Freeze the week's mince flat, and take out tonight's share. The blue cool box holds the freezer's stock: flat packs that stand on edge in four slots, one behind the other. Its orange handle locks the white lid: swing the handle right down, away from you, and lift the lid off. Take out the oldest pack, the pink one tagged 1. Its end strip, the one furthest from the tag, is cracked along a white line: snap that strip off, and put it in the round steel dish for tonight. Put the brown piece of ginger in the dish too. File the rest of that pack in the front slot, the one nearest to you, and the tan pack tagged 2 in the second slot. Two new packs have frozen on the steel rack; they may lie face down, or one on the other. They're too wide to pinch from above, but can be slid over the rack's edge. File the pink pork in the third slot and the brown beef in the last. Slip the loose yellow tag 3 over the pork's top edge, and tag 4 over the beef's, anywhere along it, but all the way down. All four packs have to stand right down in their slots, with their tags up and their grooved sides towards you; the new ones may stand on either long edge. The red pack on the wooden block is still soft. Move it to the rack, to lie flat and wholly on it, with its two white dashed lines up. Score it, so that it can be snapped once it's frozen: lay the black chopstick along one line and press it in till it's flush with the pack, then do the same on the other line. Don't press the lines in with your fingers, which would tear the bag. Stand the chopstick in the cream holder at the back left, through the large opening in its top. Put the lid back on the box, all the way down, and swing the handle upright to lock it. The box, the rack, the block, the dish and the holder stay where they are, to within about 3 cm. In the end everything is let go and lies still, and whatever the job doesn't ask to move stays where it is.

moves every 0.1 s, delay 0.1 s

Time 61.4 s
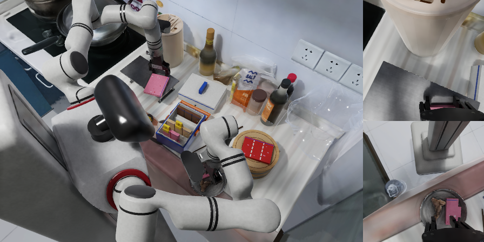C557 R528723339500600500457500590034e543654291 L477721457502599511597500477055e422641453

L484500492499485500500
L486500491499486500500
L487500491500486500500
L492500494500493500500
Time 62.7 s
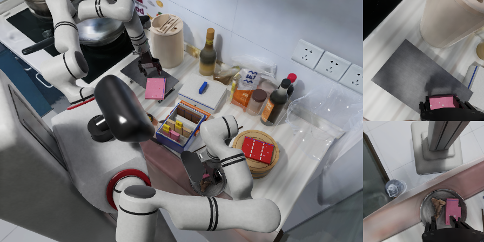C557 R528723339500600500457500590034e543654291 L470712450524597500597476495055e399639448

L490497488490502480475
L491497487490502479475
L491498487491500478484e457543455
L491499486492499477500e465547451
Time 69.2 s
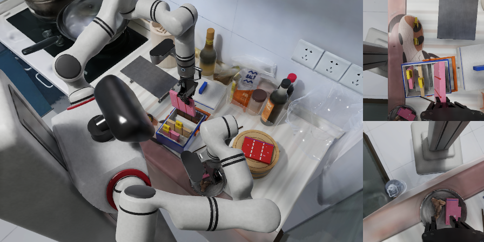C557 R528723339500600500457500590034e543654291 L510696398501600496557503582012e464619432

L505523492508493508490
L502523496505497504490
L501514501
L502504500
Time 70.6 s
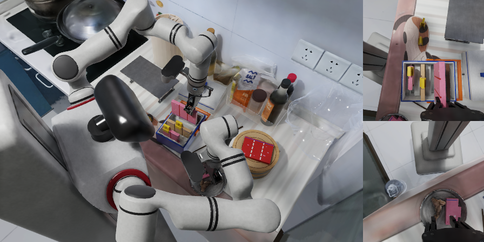C557 R528723339500600500457500590034e543654291 L511706396493600504551500586012e474623422

L499526500
L499528500
L499528500
L499523499
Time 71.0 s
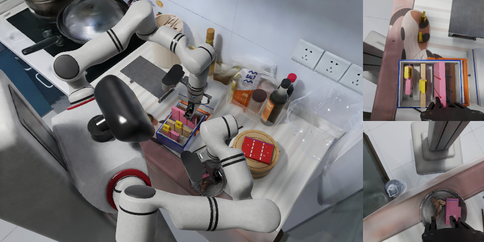C557 R528723339500600500457500590034e543654291 L511718396493600504551500586012e475629423

L499518499
L499514500
L499513500
L499508500e500510501
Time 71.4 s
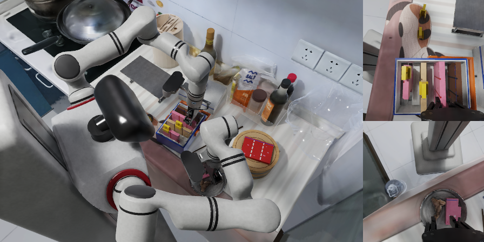C557 R528723339500600500457500590034e543654291 L511725396493600504551500586012e475633423

L499503500e500507502
L499500500500501500514
L499500500500501500512
L500500500500500500509
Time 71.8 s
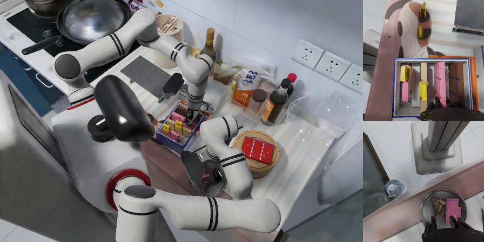C557 R528723339500600500457500590034e543654291 L511725396493600504552500586022e475635424

hold
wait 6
L500483500
L500467500
L495462502
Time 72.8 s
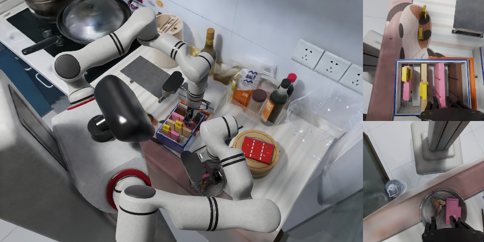C557 R528723339500600500457500590034e543654291 L510719396493600504551500586022e474632424

L489466504
L472479509501500502500
L460491513
L450499517501499503500e475503529
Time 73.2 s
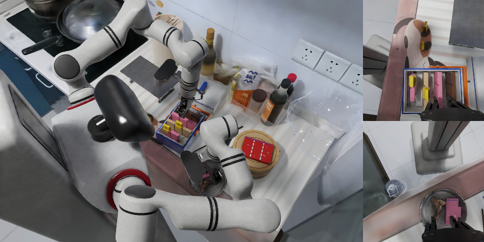C557 R528723339500600500457500590034e543654291 L500710399491599505552500586022e469626430

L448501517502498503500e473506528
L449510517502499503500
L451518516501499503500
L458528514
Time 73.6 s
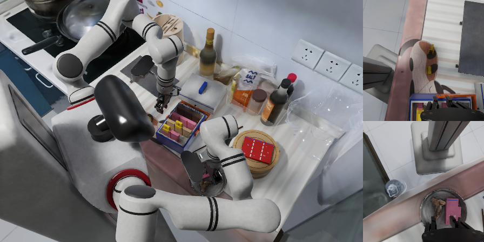C557 R528723339500600500457500590034e543654291 L481713404488599507550500587022e460628439

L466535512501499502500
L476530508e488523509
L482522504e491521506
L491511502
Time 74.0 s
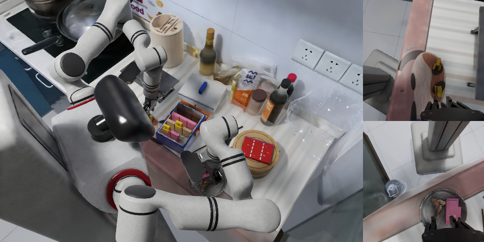C557 R528723339500600500457500590034e543654291 L468725409486599508549500587022e453635445

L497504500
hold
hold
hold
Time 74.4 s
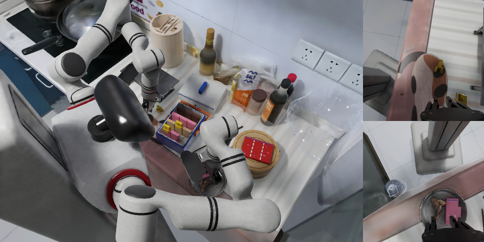C557 R528723339500600500457500590034e543654291 L467726409485599508549500587022e452637445

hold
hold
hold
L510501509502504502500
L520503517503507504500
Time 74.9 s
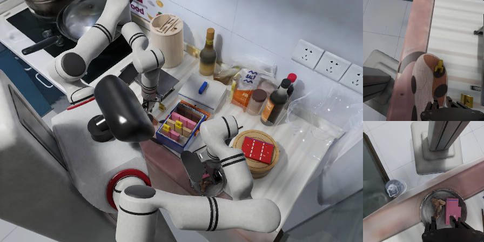C557 R528723339500600500457500590034e543654291 L468727410484598509551500586022e453637445

L526503521504508504500
L526503521504508504500
L525504521503508504500
L524506520503508504500
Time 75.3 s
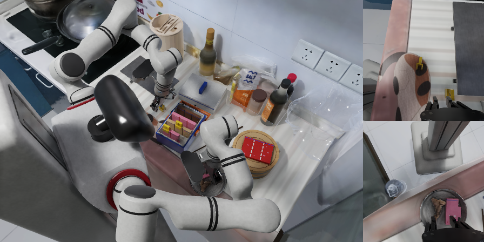C557 R528723339500600500457500590034e543654291 L479728419480597516562500578022e458639441

L512512515502504503500
L501518510
L494520507e494518503
L493519505e494517503
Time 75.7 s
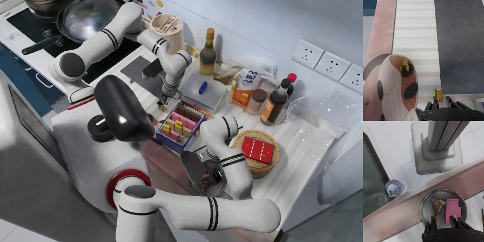C557 R528723339500600500457500590034e543654291 L482735425478596519565500576022e460642440

L495511502
L499503500
L501500499500501500478
L500499500500501500478
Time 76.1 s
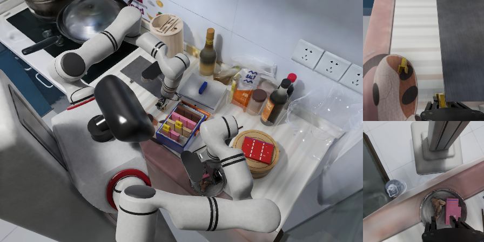C557 R528723339500600500457500590034e543654291 L480738425478596518565501576012e459645441

L500499500501501500489
L501499500501500500493
L501500500500500500493
L500500500500500500493
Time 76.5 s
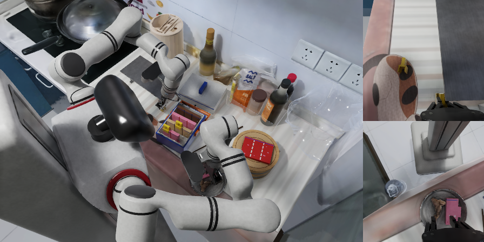C557 R528723339500600500457500590034e543654291 L481738425478596519565500576008e459645440

hold
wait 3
L505487495
L511475491
L515465490500499499493
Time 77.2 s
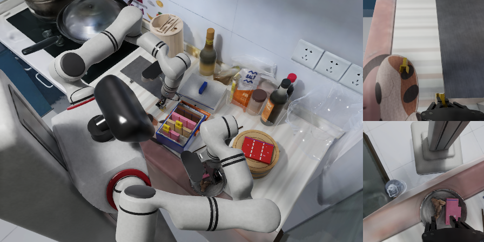C557 R528723339500600500457500590034e543654291 L482733423477596519565500576008e461642439

L513460492500497500493
L515454492500496500493
L517450491500495499493
L529462485500494499493
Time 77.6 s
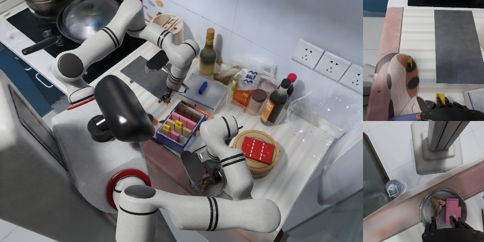C557 R528723339500600500457500590034e543654291 L488714419477596517560500580008e467634433

L539477480500493500493
L542493474500495500493
L542501474501495500493
L530510481
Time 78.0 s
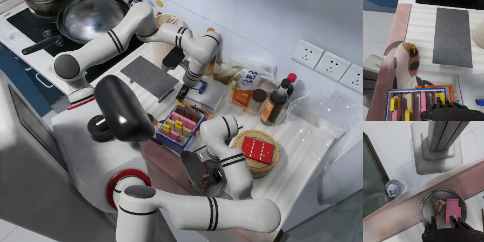C557 R528723339500600500457500590034e543654291 L505709411475596515552501585008e476631421

L518515488
L508510496
L503503499
hold
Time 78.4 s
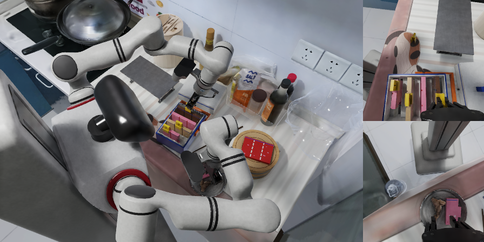C557 R528723339500600500457500590034e543654291 L510713407475596515552500585008e481633412

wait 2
L500505500
L500510500
L500512500
L500511500
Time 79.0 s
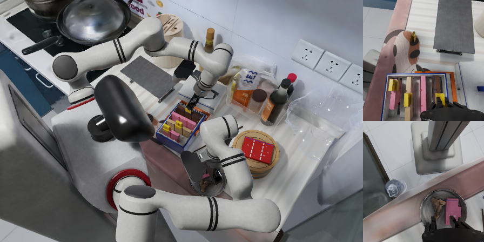C557 R528723339500600500457500590034e543654291 L510716408475596515552500585008e481634412

L500510500
L499509500
L499506500
L500502500
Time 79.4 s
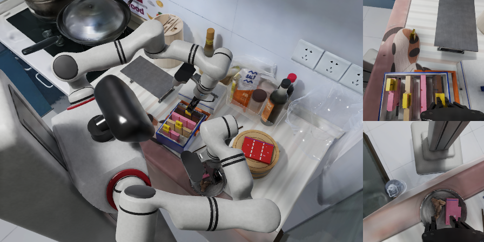C557 R528723339500600500457500590034e543654291 L510719407475596515552500585008e481636412

L500501501500500500515
L500500501500500500515
L500500500500500500512
hold
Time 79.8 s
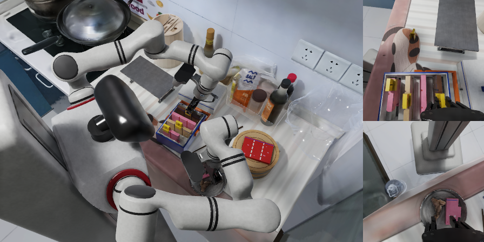C557 R528723339500600500457500590034e543654291 L510719407475596515552500585021e481636412

hold
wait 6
L501484500
L502469499
L497467500496501496500
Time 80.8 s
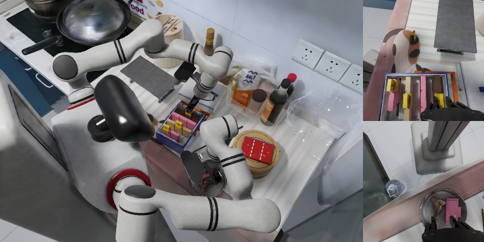C557 R528723339500600500457500590034e543654291 L510715408475596516552500585021e480635413

L490474502493502493500
L476488511489503489500
L468500513485504485500
L462506518483503483500
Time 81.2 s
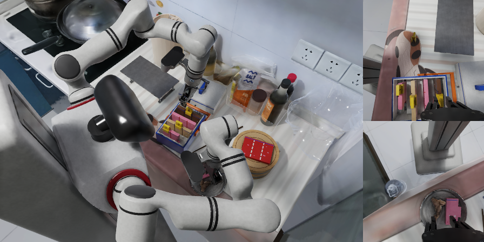C557 R528723339500600500457500590034e543654291 L502707409491600501558504582021e463630433

L462507517483502482500
L461507517484502482500
L461507516485502482500
L459508517485501482500e387523500
